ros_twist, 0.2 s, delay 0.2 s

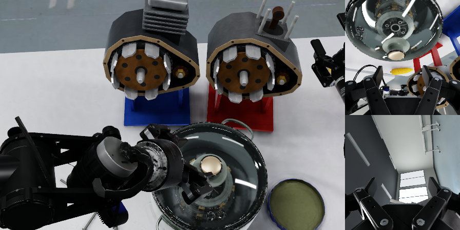R 645 -235 258, 93 34 13, 4 27 -96, 87. L 356 34 236, 38 -47 -80, 82 58 5, 72. Camera 96 67 902, 46 1 -89, 3 -100 0

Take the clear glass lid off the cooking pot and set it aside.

right_twist: {linear: {x: 0.000, y: 0.000, z: 0.000}, angular: {x: 0.00, y: 0.00, z: 0.00}}
right_gripper: {position: 0.087}
left_twist: {linear: {x: -0.016, y: -0.021, z: -0.024}, angular: {x: -0.03, y: 0.13, z: -0.01}}
left_gripper: {position: 0.072}
